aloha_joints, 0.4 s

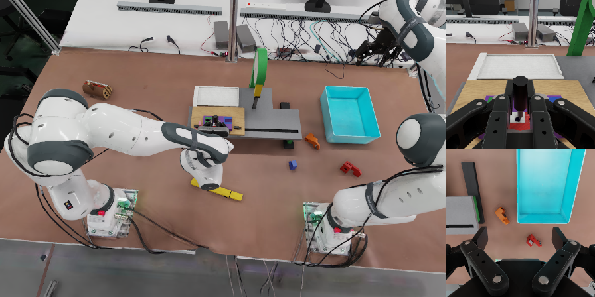R joints 0 2 -5 -93 0 91 -5, 549 -569 427, -8 -1 -100, 3 -100 0, 87. L joints -50 15 -25 -130 95 105 -142, 370 43 238, 96 2 -26, 3 -100 1, 17. Camera -163 -22 1113, 41 2 -91, 7 -100 1
[-0.880, 0.256, -0.430, -2.274, 1.653, 1.840, -2.483, 0.19, 0.004, 0.036, -0.079, -1.627, -0.007, 1.596, -0.085, 1.00]

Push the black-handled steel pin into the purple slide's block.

[-0.883, 0.252, -0.426, -2.277, 1.651, 1.833, -2.473, 0.00, 0.004, 0.036, -0.079, -1.627, -0.007, 1.596, -0.085, 1.00]
